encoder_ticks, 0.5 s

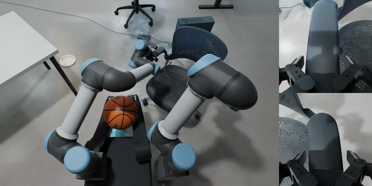R joints -229 -61 116 -166 -86 -9, 516 -614 637, 29 -23 -93, -64 -77 0, 85. L joints -214 -30 63 -154 -95 8, 817 -166 626, 39 -37 -85, -69 -73 0, 85. Camera -123 -32 1622, 51 -2 -86, -3 -100 0
-555,1351,3370,154,1064,1949,85,-390,1701,2764,290,967,2136,85

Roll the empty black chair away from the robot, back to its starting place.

-555,1351,3369,154,1064,1949,85,-388,1701,2765,289,968,2136,85
